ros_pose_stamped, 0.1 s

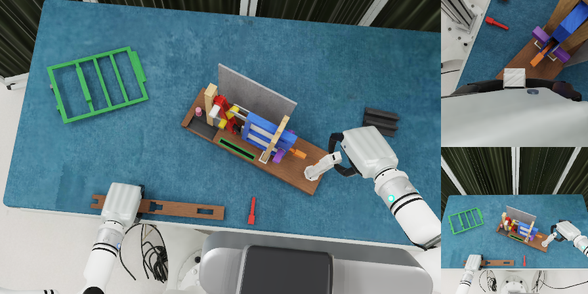R 388 -214 239, -16 41 -90, 94 35 0, 21, tips -9 80 131, -8 125 137, -15 90 84, -33 89 79, -52 94 76. L 257 234 18, -1 -21 -98, 100 1 -1, 36, tips -7 64 136, -5 122 143, 6 84 87, 23 85 82, 42 91 79. Camera 202 15 1118, 21 2 -98, 10 -99 0
right_pose: {position: {x: 0.3879, y: -0.2141, z: 0.2387}, orientation: {x: -0.556, y: -0.800, z: -0.127, w: 0.186}}
right_gripper: {position: 0.0210}
right_thumb: {thumb_x: -0.0093, thumb_y: 0.0797, thumb_z: 0.1314}
right_index: {index_x: -0.0078, index_y: 0.1246, index_z: 0.1375}
right_middle: {middle_x: -0.0146, middle_y: 0.0896, middle_z: 0.0840}
right_ring: {ring_x: -0.0326, ring_y: 0.0890, ring_z: 0.0794}
right_little: {little_x: -0.0517, little_y: 0.0943, little_z: 0.0765}
left_pose: {position: {x: 0.2567, y: 0.2335, z: 0.0181}, orientation: {x: 0.698, y: 0.708, z: -0.077, w: 0.071}}
left_gripper: {position: 0.0357}
left_thumb: {thumb_x: -0.0074, thumb_y: 0.0644, thumb_z: 0.1358}
left_index: {index_x: -0.0053, index_y: 0.1221, index_z: 0.1430}
left_middle: {middle_x: 0.0055, middle_y: 0.0838, middle_z: 0.0866}
left_ring: {ring_x: 0.0234, ring_y: 0.0851, ring_z: 0.0819}
left_little: {little_x: 0.0418, little_y: 0.0911, little_z: 0.0789}

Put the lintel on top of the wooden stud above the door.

right_pose: {position: {x: 0.3891, y: -0.2152, z: 0.2387}, orientation: {x: -0.525, y: -0.822, z: -0.117, w: 0.188}}
right_gripper: {position: 0.0000}
right_thumb: {thumb_x: -0.0093, thumb_y: 0.0796, thumb_z: 0.1314}
right_middle: {middle_x: -0.0146, middle_y: 0.0896, middle_z: 0.0841}
right_ring: {ring_x: -0.0326, ring_y: 0.0890, ring_z: 0.0793}
left_pose: {position: {x: 0.2594, y: 0.2344, z: 0.0320}, orientation: {x: 0.697, y: 0.709, z: -0.073, w: 0.073}}
left_gripper: {position: 0.0000}
left_index: {index_x: -0.0053, index_y: 0.1220, index_z: 0.1430}
